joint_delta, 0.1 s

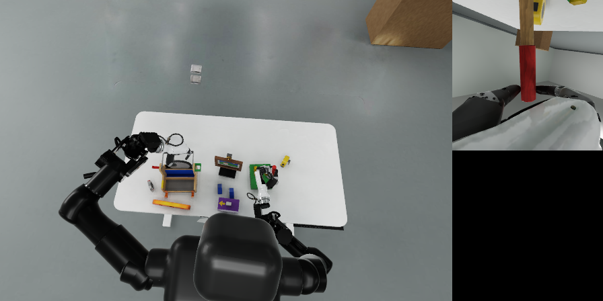R joints 6 -15 41 99 98 40 13, 435 -226 168, 71 -68 -20, 65 74 -18, 18, tips -19 119 200, -20 164 220, -32 110 174, -53 115 167, -72 125 156. L joints -86 53 -10 -84 100 -42 -29, 393 197 311, -39 -10 -91, 64 -74 -19, 43, tips 29 109 190, 32 186 200, 39 126 148, 60 131 142, 82 134 135. Camera 37 5 1247, 41 0 -91, 4 -100 1

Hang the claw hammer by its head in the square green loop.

R482480511544481495527482t500500500i500499500 L484419512544533525443504t500500500i500499500
